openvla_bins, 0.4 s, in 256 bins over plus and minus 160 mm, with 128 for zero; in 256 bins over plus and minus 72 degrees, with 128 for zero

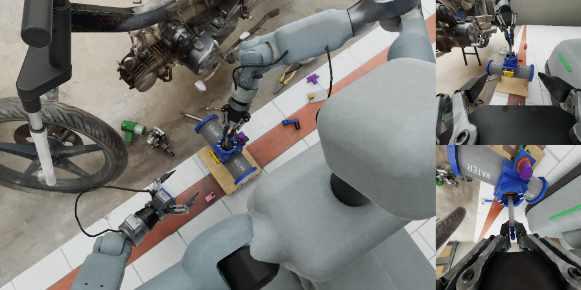R 28 -16 1120, -26 79 56, 91 40 -13, 12. L -96 113 1085, 64 -59 49, 74 64 -20, 101. Camera 1376, 0 -25 -97

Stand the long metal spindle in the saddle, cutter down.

128 131 136 128 128 128 0 128 128 128 128 128 128 255
